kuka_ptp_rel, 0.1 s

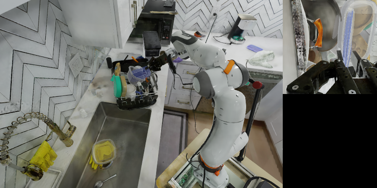R joints -11 20 -20 -97 69 92 -25, 653 -88 192, 33 83 -45, 24 39 89, 22. Camera 51 477 872, 50 -42 -76, -64 -76 0

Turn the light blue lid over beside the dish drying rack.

PTP_REL {A1 0.15, A2 0.00, A3 -0.20, A4 0.08, A5 0.10, A6 -0.12, A7 -0.02}
GRIP(0.0)
